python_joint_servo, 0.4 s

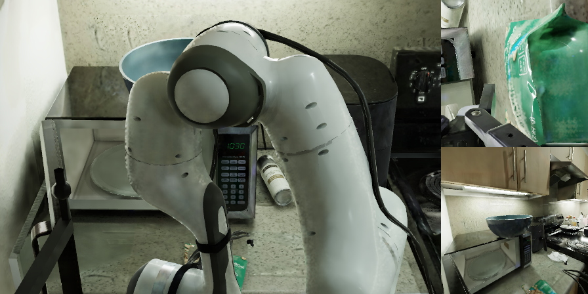R joints 62 25 12 -154 -84 107 91, 268 203 28, 85 -36 -39, -36 15 -92, 80. Camera -675 237 928, 86 -5 -51, -5 -100 0
arm.servo_j([1.084, 0.444, 0.212, -2.691, -1.458, 1.873, 1.588])
arm.gripper.move(0.080)

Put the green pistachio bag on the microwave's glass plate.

arm.servo_j([1.059, 0.448, 0.195, -2.690, -1.487, 1.903, 1.585])
arm.gripper.move(0.040)
